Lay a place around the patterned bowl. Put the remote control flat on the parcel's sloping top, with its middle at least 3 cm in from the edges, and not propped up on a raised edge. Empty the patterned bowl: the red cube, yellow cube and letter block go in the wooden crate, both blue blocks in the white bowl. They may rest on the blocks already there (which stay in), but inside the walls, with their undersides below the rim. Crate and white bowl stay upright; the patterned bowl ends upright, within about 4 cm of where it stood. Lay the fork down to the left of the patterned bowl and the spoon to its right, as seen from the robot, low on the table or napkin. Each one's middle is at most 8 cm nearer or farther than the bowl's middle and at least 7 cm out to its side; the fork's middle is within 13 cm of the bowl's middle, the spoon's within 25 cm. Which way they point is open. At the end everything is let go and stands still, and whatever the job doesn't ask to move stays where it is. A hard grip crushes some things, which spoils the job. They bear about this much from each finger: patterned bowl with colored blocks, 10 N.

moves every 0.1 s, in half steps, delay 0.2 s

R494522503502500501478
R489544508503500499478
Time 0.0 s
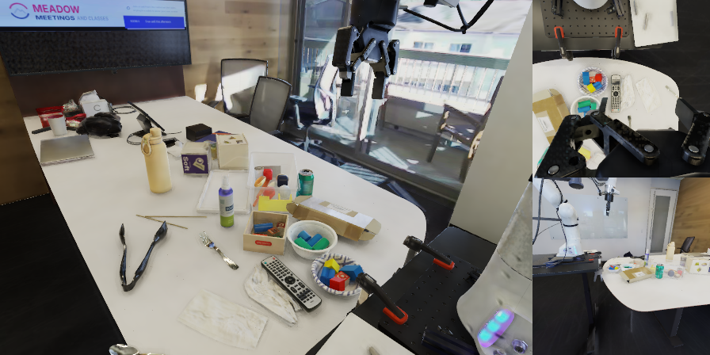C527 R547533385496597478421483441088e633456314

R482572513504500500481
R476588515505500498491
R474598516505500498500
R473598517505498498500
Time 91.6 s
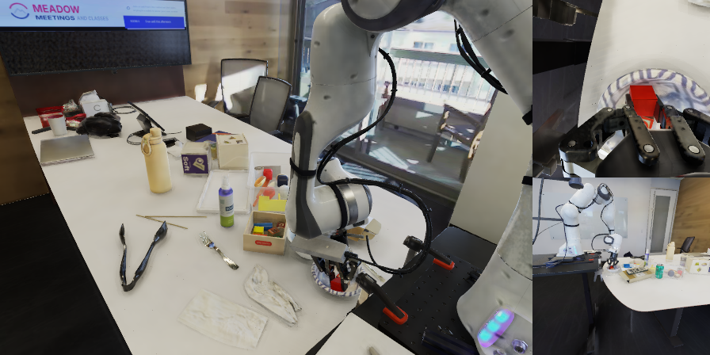C527 R556657397521596483425526560029e550488373

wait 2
R497480505
R495458506
R482438518502496501490
R469424525502492501490
R455424535504486502490
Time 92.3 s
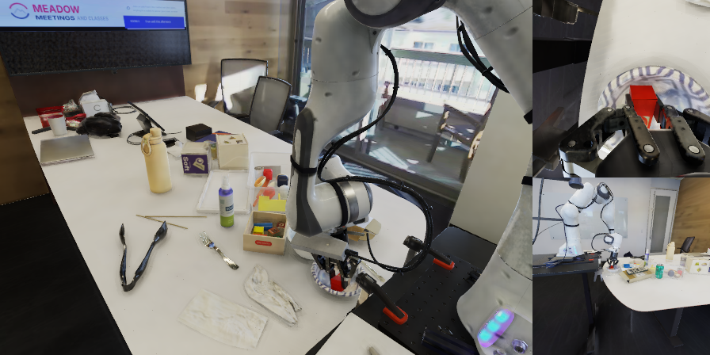C527 R556655398520597484425526560029e550486372

R449430541504482500490
R446442547505482498490
R445452553505482498490
R442460560505484498490
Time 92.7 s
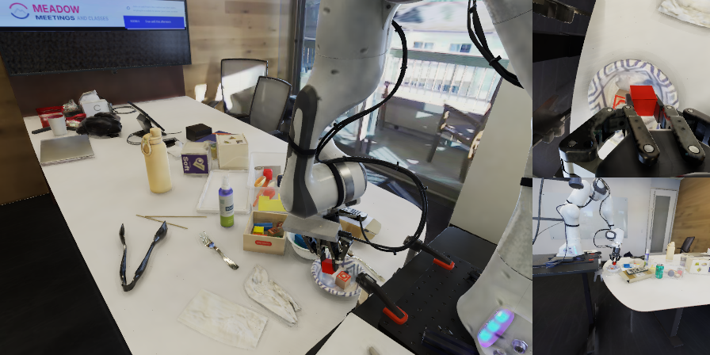C527 R549645404519598488420522556029e552479365

R441466566505484498490
R439470570506482497490
R439472570506482497490
R436474570508480497490
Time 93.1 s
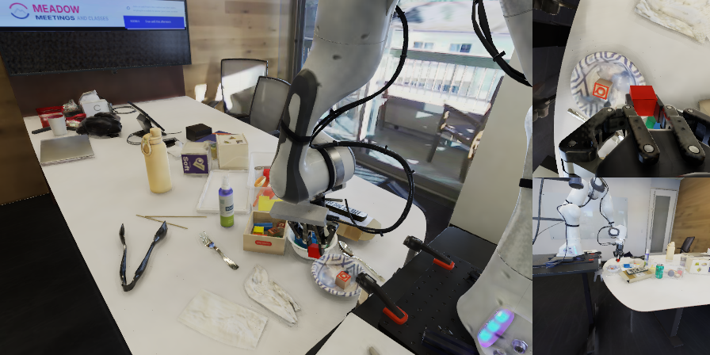C527 R539638411518598493415519550029e553476361

R434476570509480496490
R434478570509480496490
R434482571509478496490
R432486570509478496490
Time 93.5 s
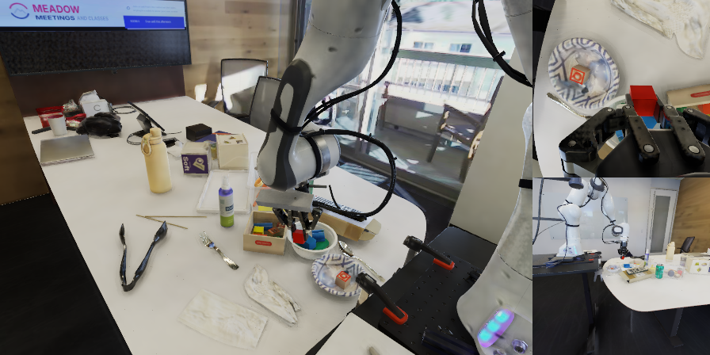C527 R529633419516599499411515542029e553476360

R433492573509476496490
R432500575509474496490
R431508577511472497490
R434526579511468497490
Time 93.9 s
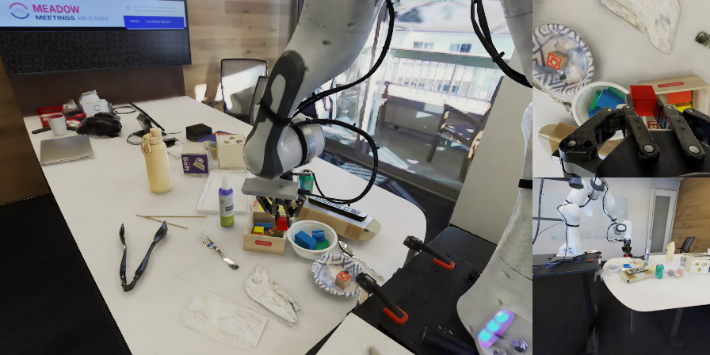C527 R518628426513599504407511535029e552476359

R436542579513466496490
R448568574509474496490
R455588569507482495490
R469582556505488496490
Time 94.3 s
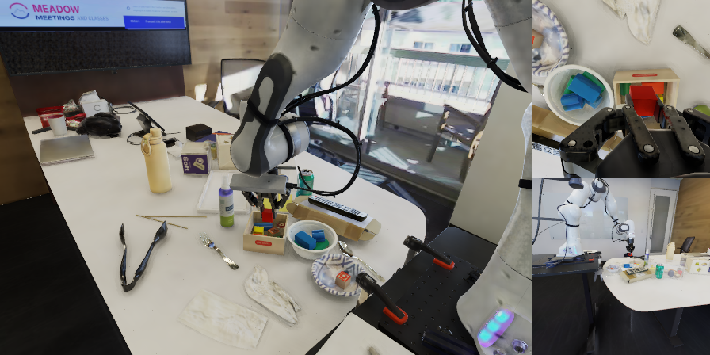C527 R508627434511599510403508524029e549481361

R480584548505490496490
R487582538504492497490
R490576533504492497490
R492568528503492499490
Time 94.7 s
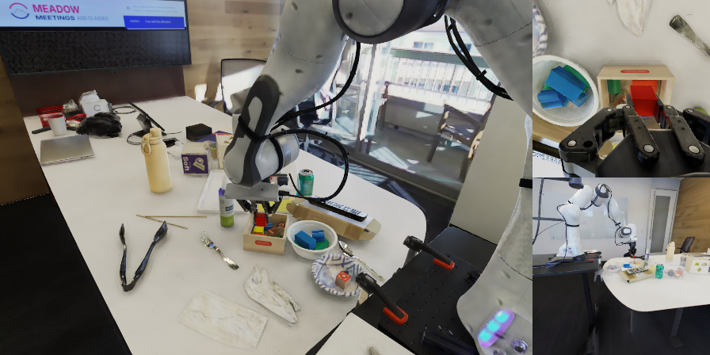C527 R504635439512599512403509521029e545489364

R492562525501494498490
R492556523501494498490
R493550521
R494548520
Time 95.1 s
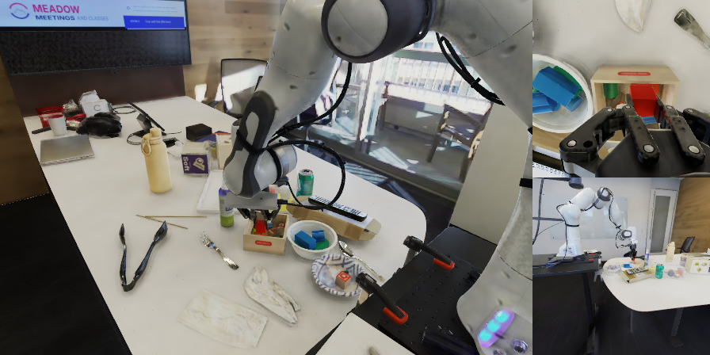C527 R503642440512598512403509520029e542494366

R495548518
R497548519
R498548517
R497542514
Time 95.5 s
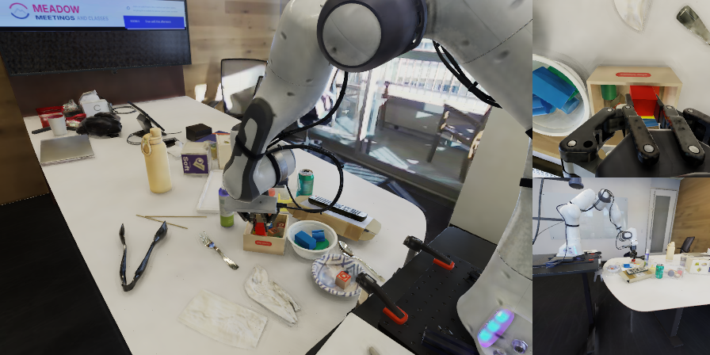C527 R503645441513598513403510520029e541497367

R497538514
R494532515
R494528515
R495528513
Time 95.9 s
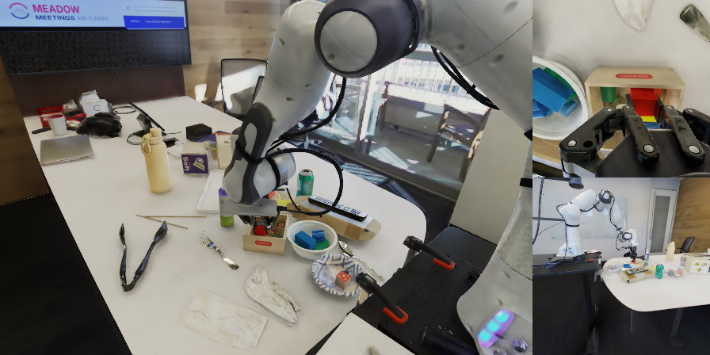C527 R504647441513598513403510520029e541498368

R497528514
R498526512
R499520511
R499510506500498500514
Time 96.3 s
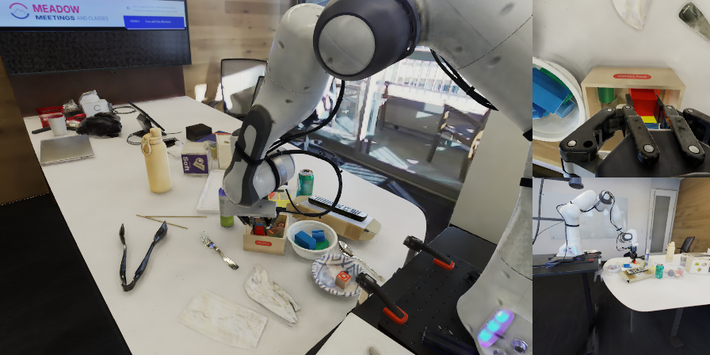C527 R503649442512598513402510519029e541500369

R498502504500498500512
R498496499500498500512
R501496498500498500505
R502496496
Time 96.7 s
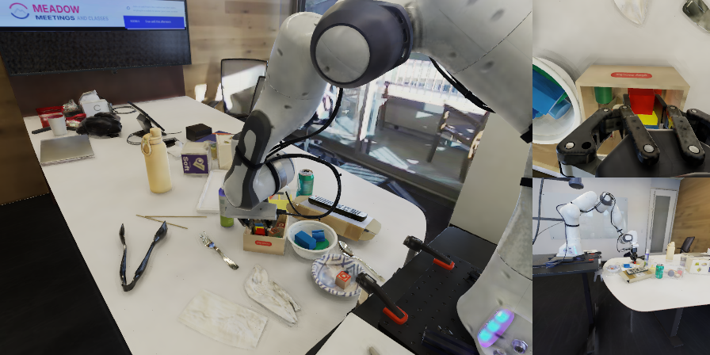C527 R503651443512598513402509518038e540502370

R502496496
R504496497
R504496497
R504496497
R504496497
R504496497
R504496497
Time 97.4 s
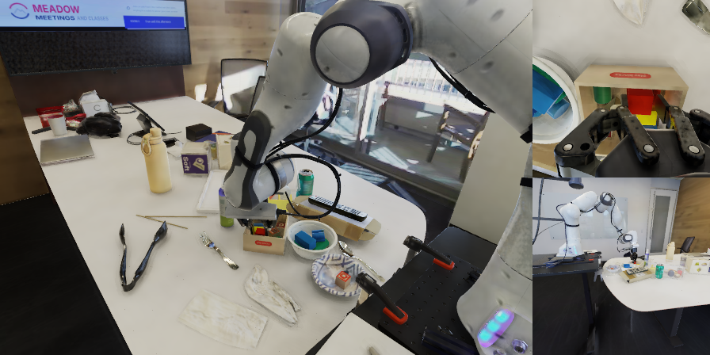C527 R503651443512598513402510517041e540502370

R504496497
R504496497
R504496497
R501494498
R501494498
R501494498
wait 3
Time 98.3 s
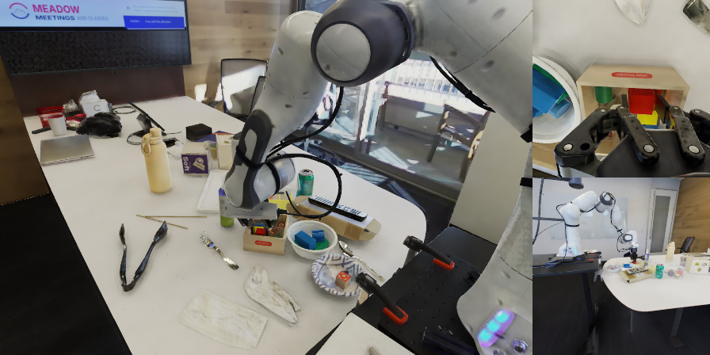C527 R503650443512598513402509518041e541502370

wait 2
R496478498
R496454495
R509434487500496500505
R525420474498492499505
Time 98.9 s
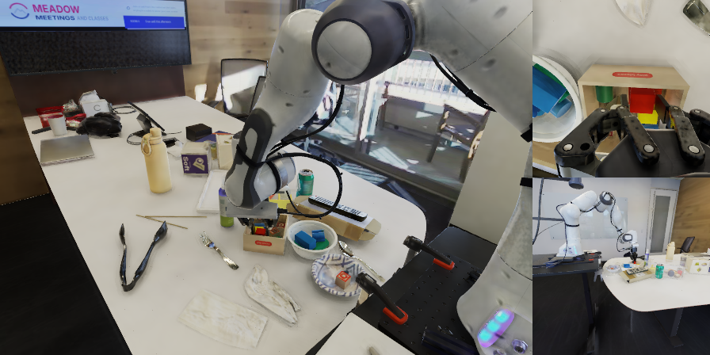C527 R503649443512598513402509517041e541500370

R551428459494478499505
R570440448488464501500
R582460441488460501500
R588474440487460502500
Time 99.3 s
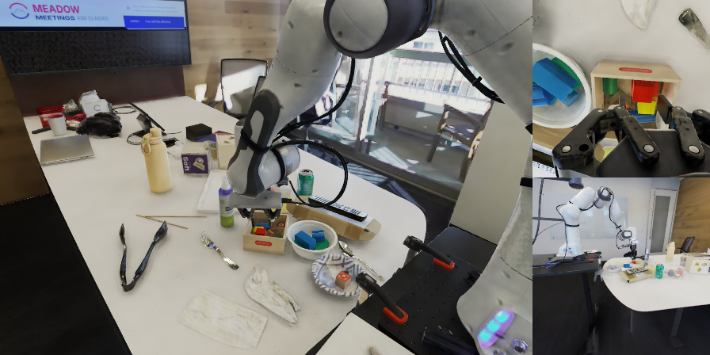C527 R506639440510599512401509509046e546491369

R590486441488460505500
R589492442488460505500
R588496444488460505500
R587498446488460505500
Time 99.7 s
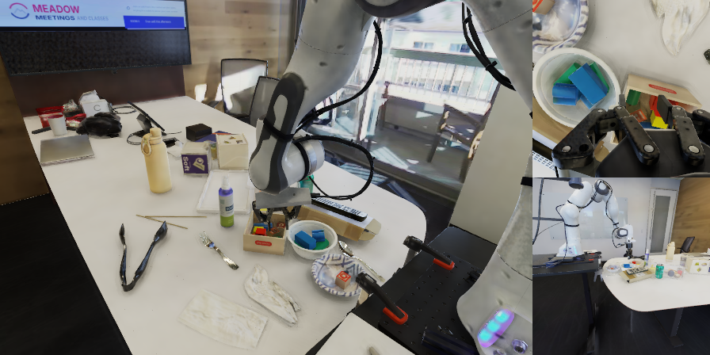C527 R517638432507599508401508491046e553482370

R583502449489460503500
R582504450489460503500
R581508452490460502500
R581512452490460502500
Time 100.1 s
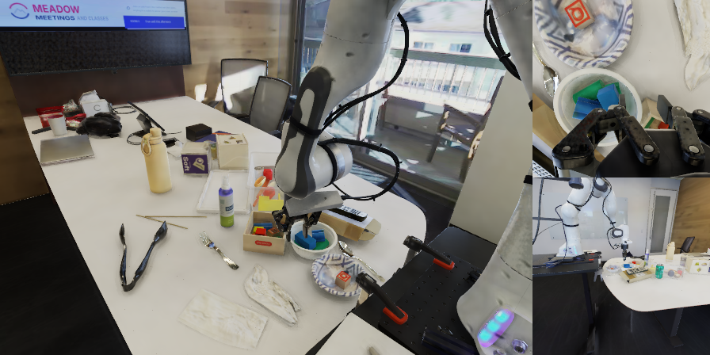C527 R530639423505600503405505471046e561477375

R580514454491462500500
R579516456491462500500
R555510472493474501500
R550510478493476501500
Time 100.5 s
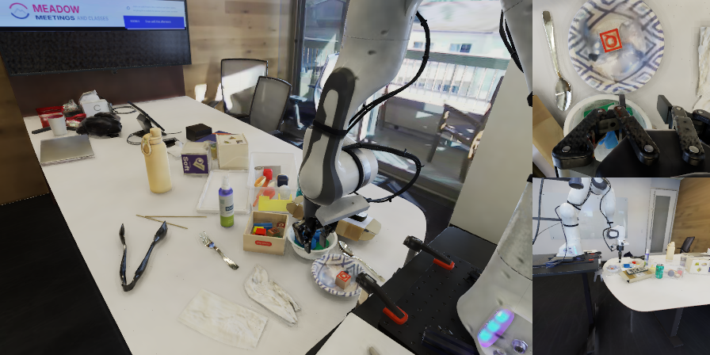C527 R543641414505600498413503451046e567475380

R543508482496478500500
R542510484496480500500
R536508487497484501500
R529508492497486501500
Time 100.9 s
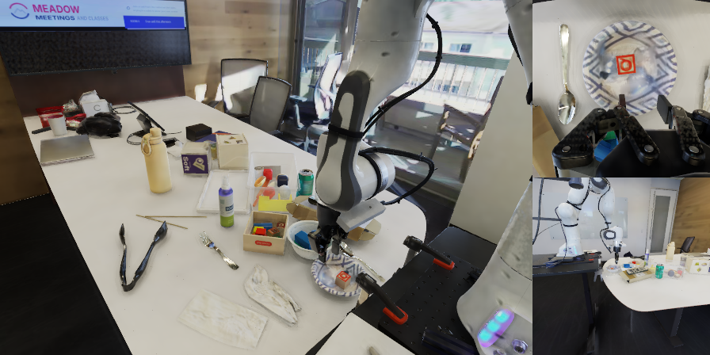C527 R551643409506600494420501440046e571475383

R524508497497488501500
R522508500498490499500
R520508501498492499500
R519508503500492500500
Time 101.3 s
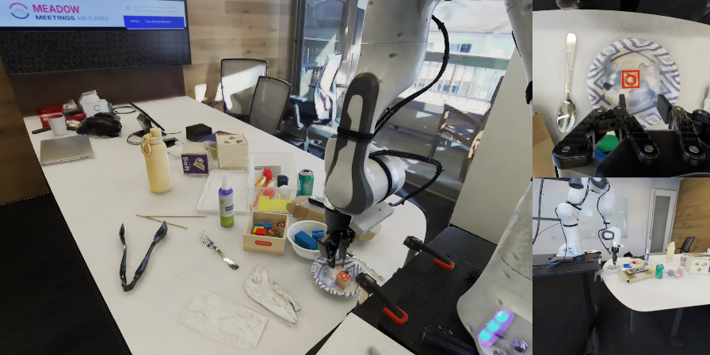C527 R555644406506600492425500434046e572475384

R519508503500492500500
R521510504500492500500
R517508507
R512508511
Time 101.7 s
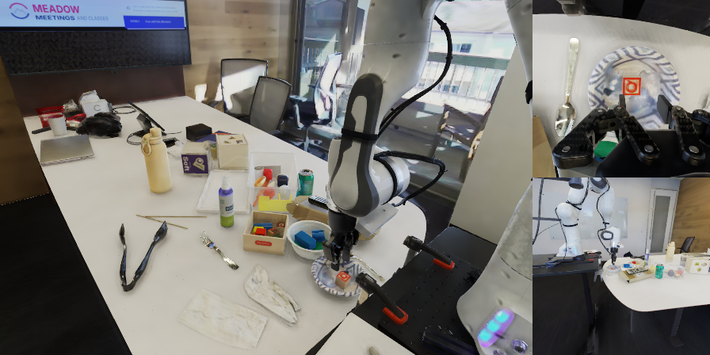C527 R557645404507599492428499431046e573475385

R508508515
R505506516
R505506516
R505506516
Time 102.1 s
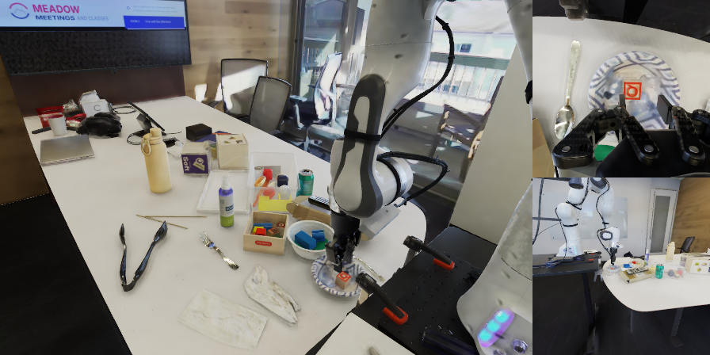C527 R558645403507599491429499429046e573475385

R505508516
R504508513
R503508511
R501508507
R498508504
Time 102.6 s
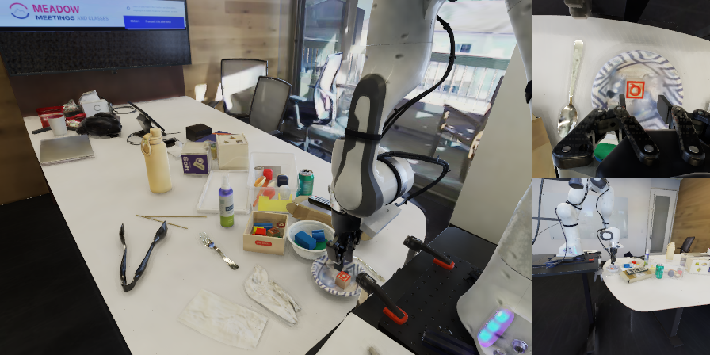C527 R559645404507599492429499429046e574475386

R499506502
R498504499
hold
hold
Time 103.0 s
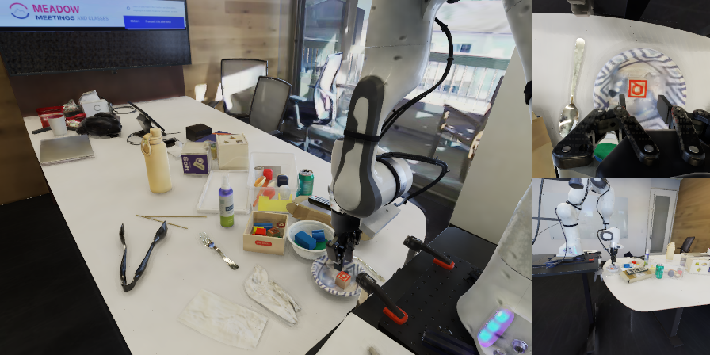C527 R559646405507599492429499429046e573476386

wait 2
R502518496499504497500
R503536495498508495500
R503536495498508495500
R503544495497508496500
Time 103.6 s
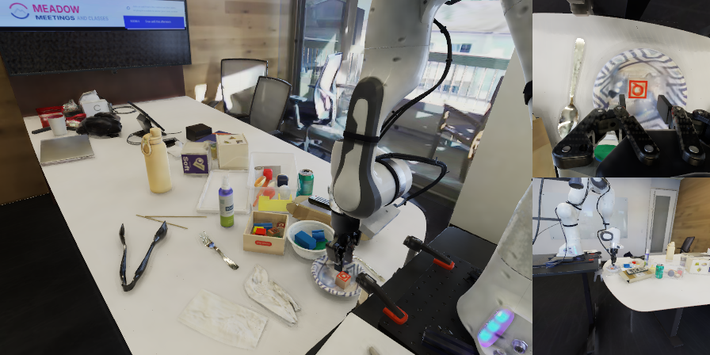C527 R559647405507599492429499429046e573477387

R500546496499508497500
R500544496499508497500
R499536497501508498500
R499530497501506498500
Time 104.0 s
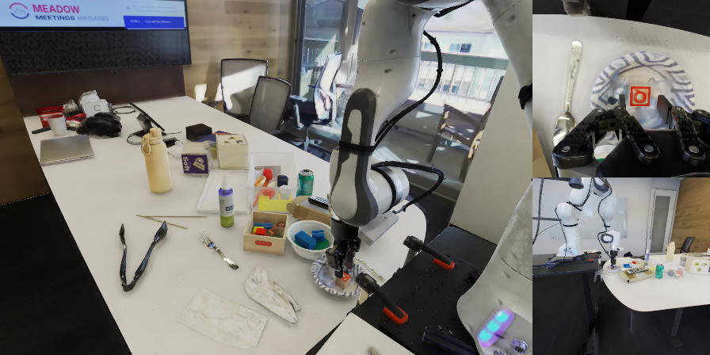C527 R560652404509599490429499430046e570482389

R498526499501506498500
R496522498501506498500
R496522498500506500500
R497522496500506500500
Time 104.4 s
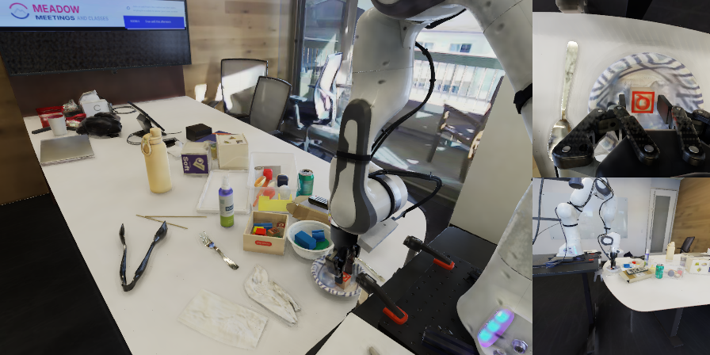C527 R561656404509599490428499430046e568486392

R500522496500506500500
R499518497500506500500
R497512496500506500500
R496506498500506500500
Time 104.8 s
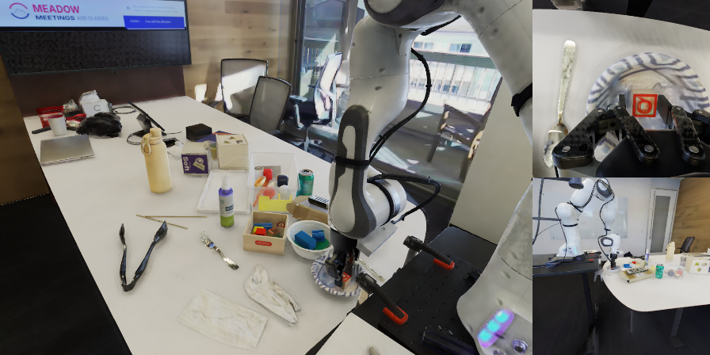C527 R561659404509599490429500430046e567488393

R496502498500506500500
R496500498500506500500
R496500498500506500500
R496500498500506500500
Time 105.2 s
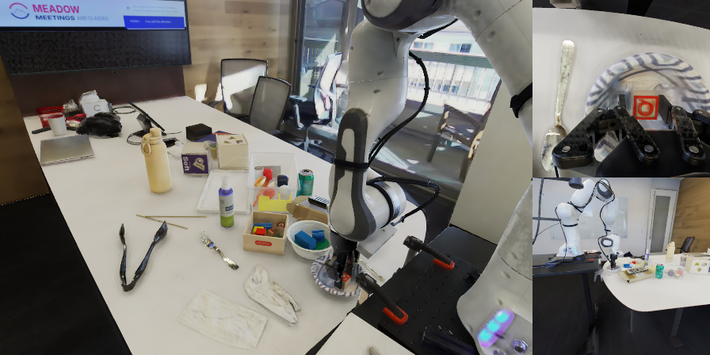C527 R561660404509599490428500430046e567490394

hold
R497500496500504500460
R497500496500502500460
R497500496500500500460
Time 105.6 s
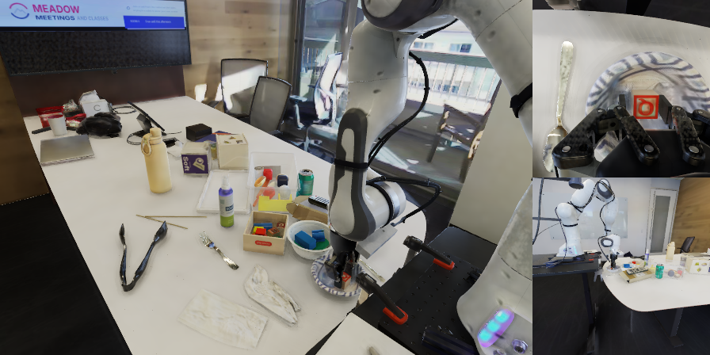C527 R561660404509599490427500432045e567490394

R499500497500500500467
R499500497500500500470
R499500497500500500470
R499500497500500500470
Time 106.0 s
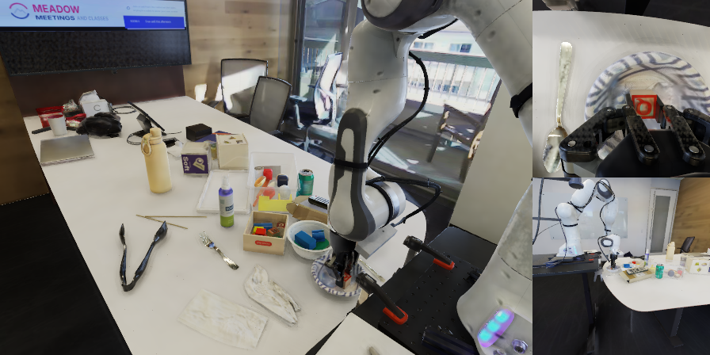C527 R561660404509599490426500432029e567490393

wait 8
R500478500
R499454502
R491428509
R483404516
R471394525498494499490
R461392532496490498490
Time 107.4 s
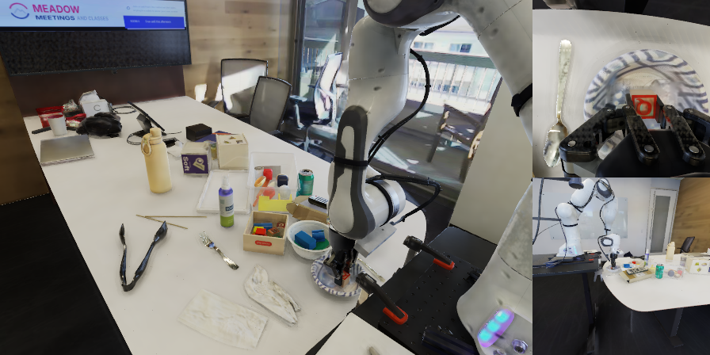C527 R559658404508599491426500432029e567487392

R454400537497486496490
R450412544497484496490
R446426551497482496490
R444438559497480496490
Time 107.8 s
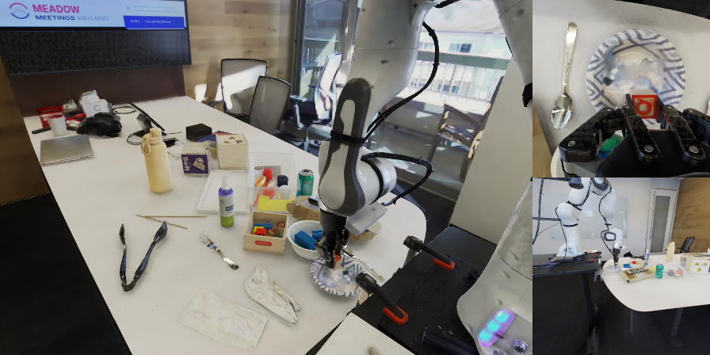C527 R552646408508599491428500430029e570477385

R446446564497480496490
R446452569497478496490
R446456573497478496490
R447460576498476495490
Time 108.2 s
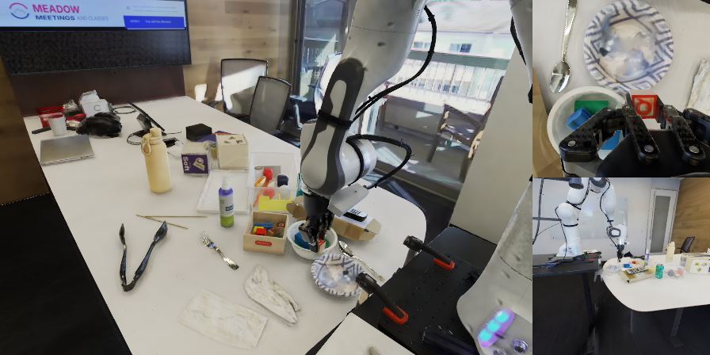C527 R541638415508599492433499426029e571473381

R449464580498476495490
R450470582498476495490
R455476587498476495490
R456484592498476495490
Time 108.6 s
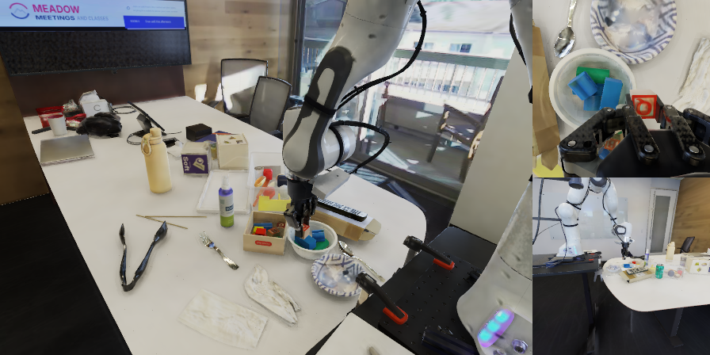C527 R531633424508599493438499421029e570474381

R461492597498474495490
R462498600498474495490
R465512601497474494490
R469524603497472494490
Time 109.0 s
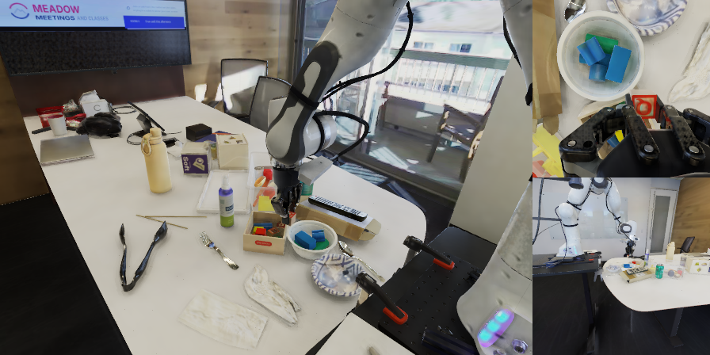C527 R522630434509599494446499416029e568477383

R476548594498478495490
R483564584498482495490
R496556563498488495490
R504558549497490494490
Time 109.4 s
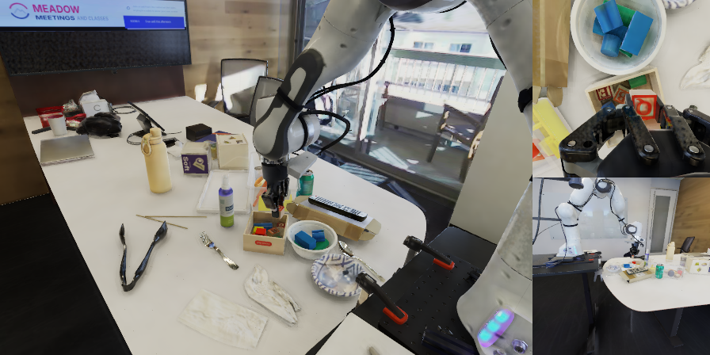C527 R515633445509599495453500411029e565484388

R511550540498492495490
R513544536498492495490
R514534534500492496490
R515528532500492496490
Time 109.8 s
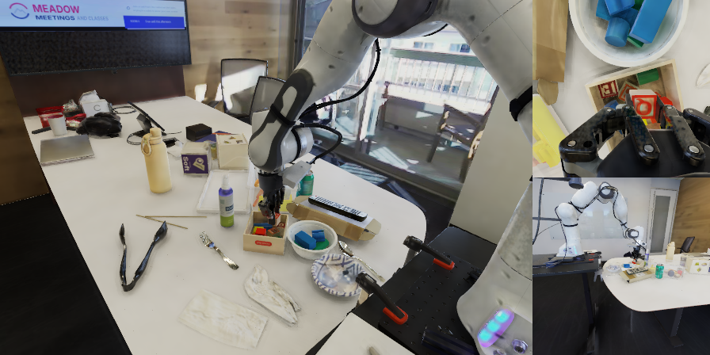C527 R514643448510599494455499411029e562493392

R516524531500492496490
R517520532502492496490
R517518532501492498490
R517516532501492498490
